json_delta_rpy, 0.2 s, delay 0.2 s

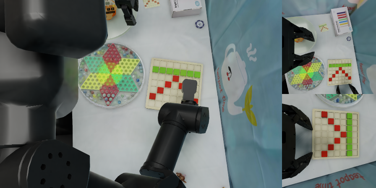R 346 -55 -13, 3 19 -98, 98 -20 -1, 95. L 190 310 141, 20 -4 -98, -19 -98 0, 49. Camera 178 -210 1092, 1 22 -98, 100 -7 0

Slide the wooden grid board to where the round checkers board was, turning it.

{"right": {"position": {"x": 7.1, "y": 16.2, "z": 0.4}, "rotation": {"roll": 1.0, "pitch": 0.2, "yaw": 2.9}, "grip": 0.99}, "left": {"grip": 0.53}}
